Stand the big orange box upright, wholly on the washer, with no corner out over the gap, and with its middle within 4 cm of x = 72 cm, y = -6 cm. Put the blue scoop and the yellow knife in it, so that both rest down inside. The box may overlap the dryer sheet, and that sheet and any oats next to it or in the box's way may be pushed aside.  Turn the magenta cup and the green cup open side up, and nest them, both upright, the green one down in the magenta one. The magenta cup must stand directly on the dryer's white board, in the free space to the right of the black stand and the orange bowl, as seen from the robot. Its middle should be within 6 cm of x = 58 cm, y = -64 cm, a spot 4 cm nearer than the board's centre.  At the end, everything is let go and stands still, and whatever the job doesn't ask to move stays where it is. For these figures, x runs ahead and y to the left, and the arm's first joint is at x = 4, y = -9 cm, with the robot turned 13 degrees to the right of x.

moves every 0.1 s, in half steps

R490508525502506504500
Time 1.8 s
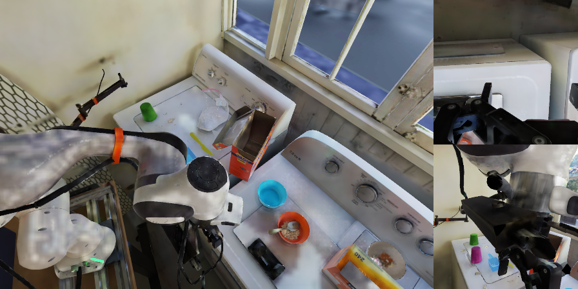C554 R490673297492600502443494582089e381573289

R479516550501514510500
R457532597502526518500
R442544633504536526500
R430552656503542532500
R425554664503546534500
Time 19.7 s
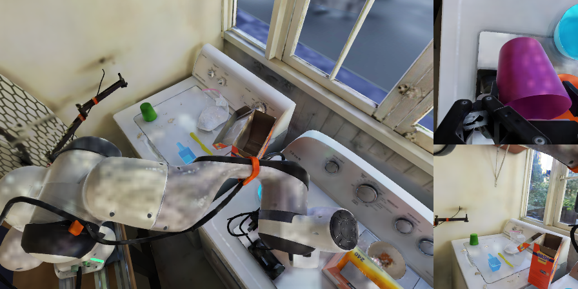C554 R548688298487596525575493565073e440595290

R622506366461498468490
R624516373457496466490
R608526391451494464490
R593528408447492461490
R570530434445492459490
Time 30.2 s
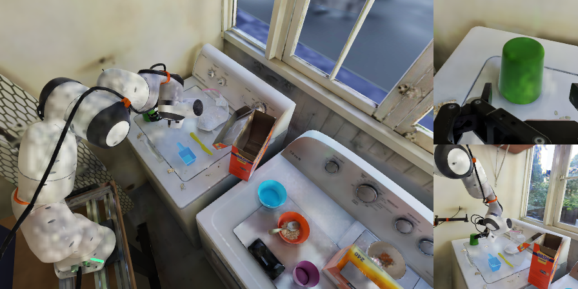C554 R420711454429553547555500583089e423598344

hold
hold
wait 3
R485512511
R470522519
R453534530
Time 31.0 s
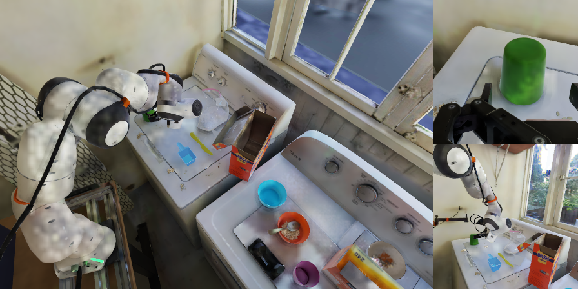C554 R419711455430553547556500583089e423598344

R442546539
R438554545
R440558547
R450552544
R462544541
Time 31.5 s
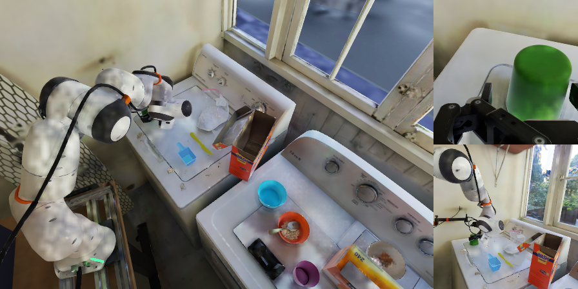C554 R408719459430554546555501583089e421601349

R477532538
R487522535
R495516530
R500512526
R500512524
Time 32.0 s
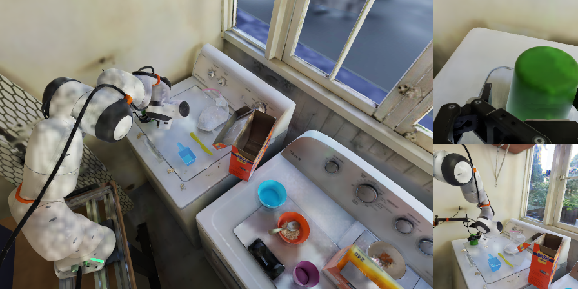C554 R405721461430554546555501583089e421603351

R500512524
R500512522504498502460
R498512520504498502460
R499510514502498502460
R497504508502498500460
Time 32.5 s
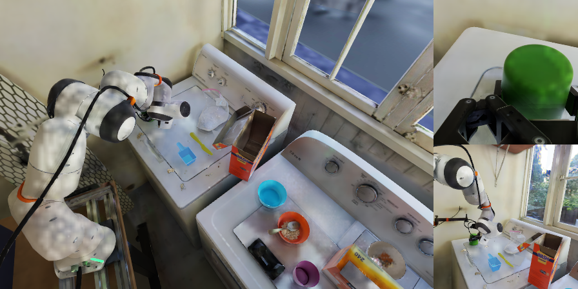C554 R405722464429553547555500583067e422605352

R498498502500500500460
R498500496500500500460
R501500494498500500460
R501500494
R501500494
R501500494
R501500494
R501472494
R501446494
R503422486
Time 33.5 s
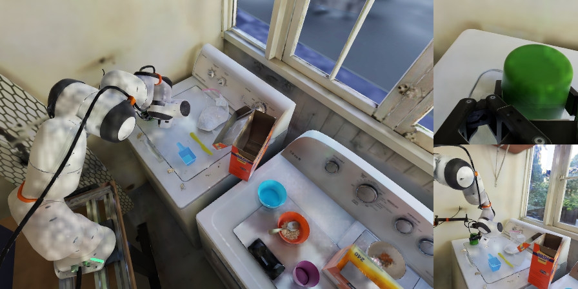C554 R406721465430553547555499583067e421604352

R504404474494500497490
R512408435485498491490
R523422398475498486490
R535442355468500479490
R544456325462500475490
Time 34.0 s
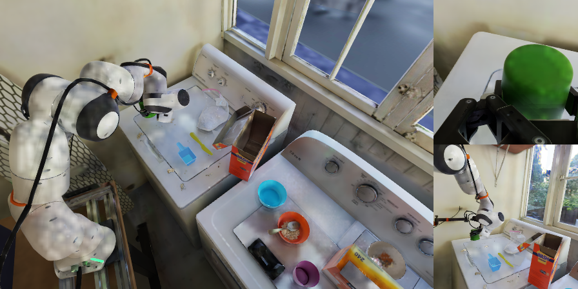C554 R411709456434562542555502583067e415594344

R545466309458502470490
R544468303456502470490
R546470303456502470490
R549472308457504468490
R555476312459504468490
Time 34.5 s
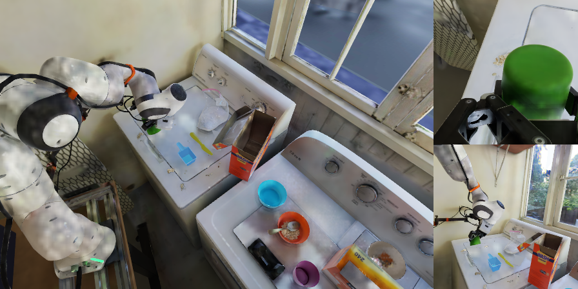C554 R422707424449583524557512581067e405581328

R559480314461506468490
R566484319463506469490
R572488324465506469490
R582492329465508469490
R589494333467508469490
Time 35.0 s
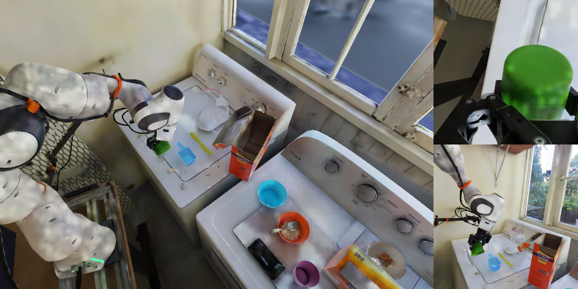C554 R438707394467594504562518576067e398575316

R597498340469508469490
R602502346471508469490
R609504355471508467490
R615506362471508463490
R622506372473508461490
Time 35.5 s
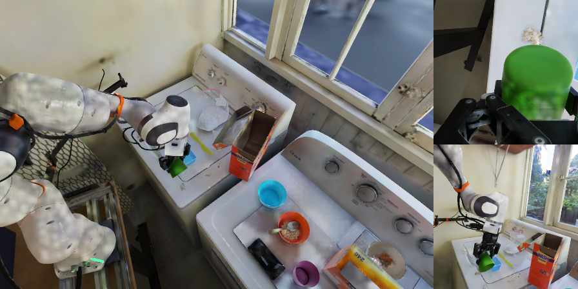C554 R459709366486598486569520570067e397574310

R625504379473506461490
R631502387473506459490
R636504394473506459490
R643508402474506457490
R649510409474506457490
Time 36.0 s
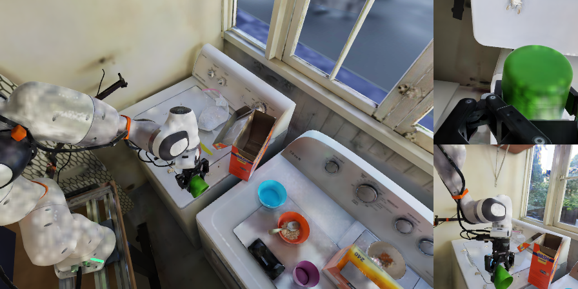C554 R483710344510594468575513564067e401575309

R656510416476504458490
R660508422476504458490
R647510431477504462490
R634510442481504466490
R610520458484502473490
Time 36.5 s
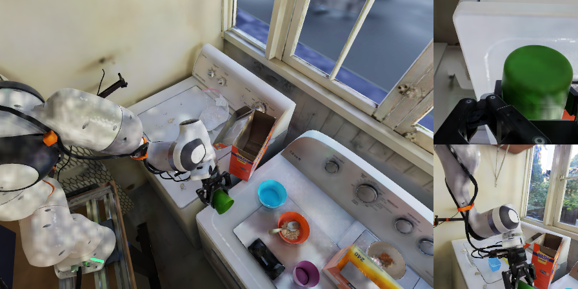C554 R507711329531583454579504561067e412578313

R595528466488502477490
R570548480491500483490
R551562489495500488490
R537566495497498492490
R528562500
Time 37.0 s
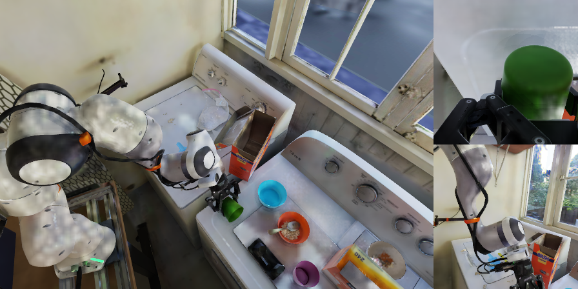C554 R515720324536578449580501560067e421583318

R524544502
R522528504
R520512504
R520502504
R516500503
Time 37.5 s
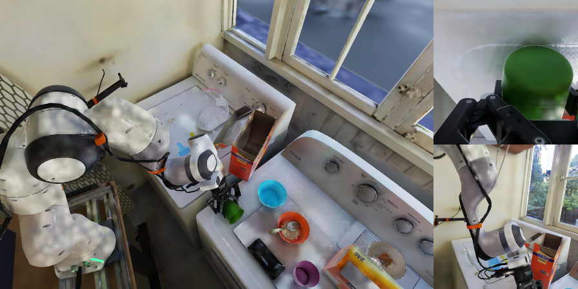C554 R516725325536578449580501560067e425586320

R516500503
R514500503502498498522
R516500501500498498522
R512500501500498498522
R510502501500498498515
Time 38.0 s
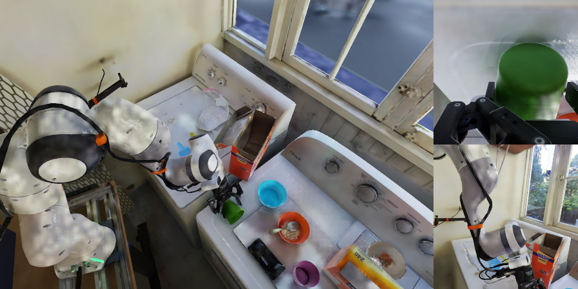C554 R518725325538578450580501560085e425587320

R504502500500500498507
hold
hold
hold
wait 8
R498500500507500507500
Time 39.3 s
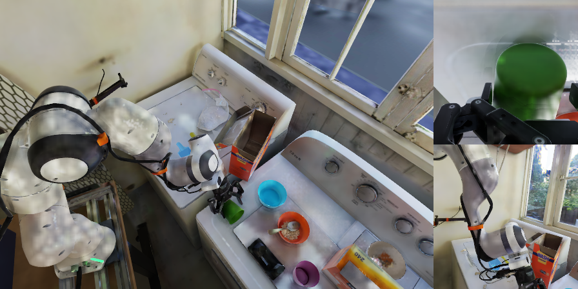C554 R518725325538578450580500560088e426587320

R498500500517500514500
R498500498532500525500
R499496494541498534500
R501490492545498536500
R498486496547496534500
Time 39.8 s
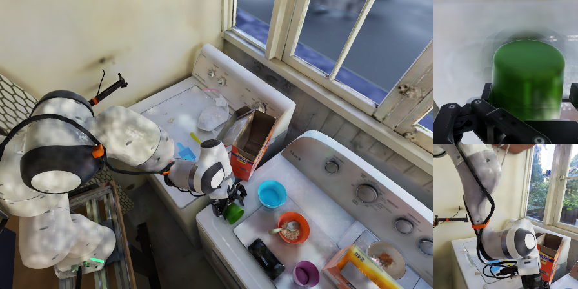C554 R519727324524591467581500559088e427586314

R494486501547496534500
R489488507545496532500
R491490509549494535500
R491490509551494537500
R491492507553494539500
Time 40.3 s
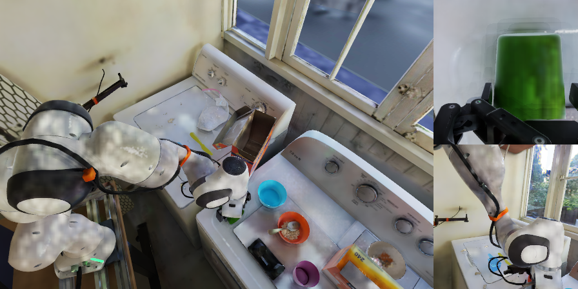C554 R518726323503600496581500558088e429586305

R495494508555494541500
R499498514558496543500
R502500518560496544500
R506502521563496542500
R510500523565496542500
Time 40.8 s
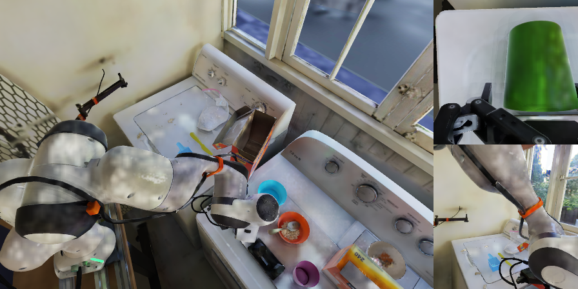C554 R516725322477593528581502558088e436591295

R512500525563496540500
R514496525561498538500
R516496526553498531500
R516494526548498526500
R516490527538498519500
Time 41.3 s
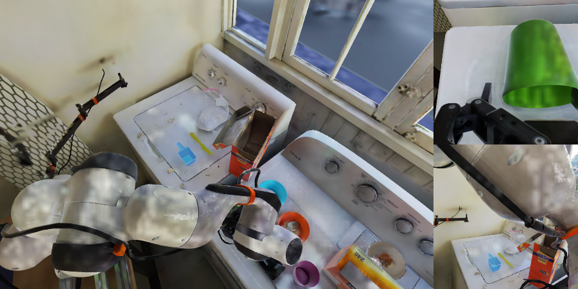C554 R516726321459575551580503559088e447603286

R514486527531498513500
R512484525527500510500
R510480523525500508500
R508480519522500506500
R507482517518500504500
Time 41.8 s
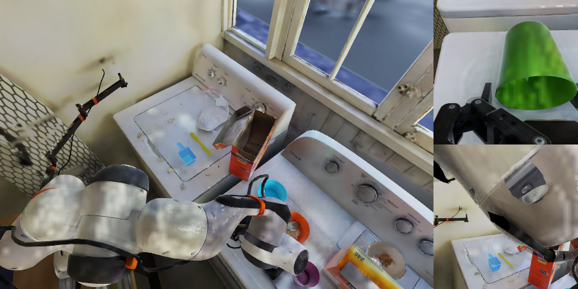C554 R517726322455568558580503560088e451609283

R507482517514500501500
R504482518514500501500
R502482518514500501500
R501486512510500501500
R501492506506500501460
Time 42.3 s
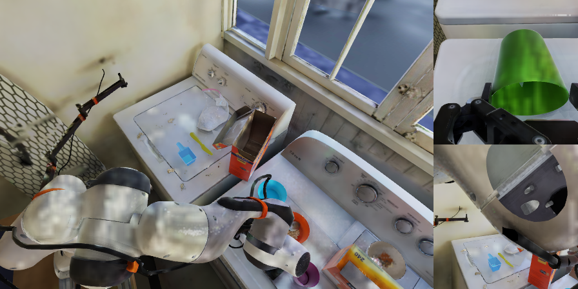C554 R518724324454565561580501560087e451611282

R500498502504500500460
R500500502502500500460
R500500502500500500460
R500502500498500500460
R500502500498500500460
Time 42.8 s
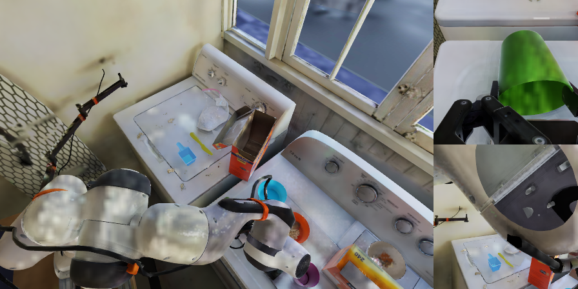C554 R518724325454564562580500560073e451611282

R500502500498500500460
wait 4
R501478514
R503454530
R508426541496500498490
R510402545494500497490
R519382516483502490490
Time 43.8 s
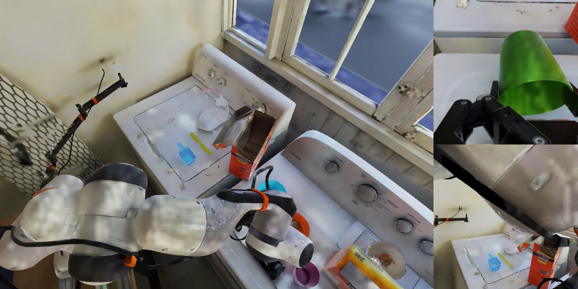C554 R521717330455565561580498561073e450608284

R527370486473502486490
R535370447462502477490
R540374415454502472490
R546392394447502467490
R554408386445504465490
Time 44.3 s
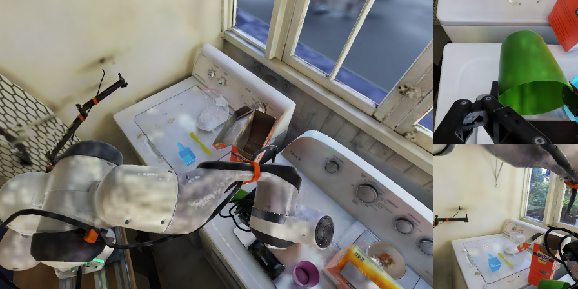C554 R530694321468583545579498561073e440595289

R562432385443504463490
R568448388445504463490
R574466388445502463490
R578476387445502461490
R584484387445502461490
